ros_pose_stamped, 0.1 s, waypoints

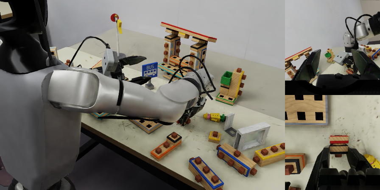R 343 -200 26, 9 25 -96, 98 -19 4, 31. L 272 -93 201, 66 -72 21, -62 -68 -38, 64. Camera -253 -467 541, 67 49 -55, 59 -81 0
right_pose: {position: {x: 0.3428, y: -0.1998, z: 0.0262}, orientation: {x: -0.762, y: -0.633, z: -0.114, w: 0.069}}
right_gripper: {position: 0.0307}
left_pose: {position: {x: 0.2724, y: -0.0933, z: 0.2006}, orientation: {x: 0.512, y: -0.364, z: 0.760, w: 0.166}}
left_gripper: {position: 0.0642}

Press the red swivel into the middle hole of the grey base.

right_pose: {position: {x: 0.3494, y: -0.1579, z: 0.1062}, orientation: {x: -0.711, y: -0.646, z: -0.257, w: 0.106}}
right_gripper: {position: 0.0000}
left_pose: {position: {x: 0.2908, y: -0.0675, z: 0.2106}, orientation: {x: 0.616, y: -0.181, z: 0.710, w: 0.290}}
left_gripper: {position: 0.0549}
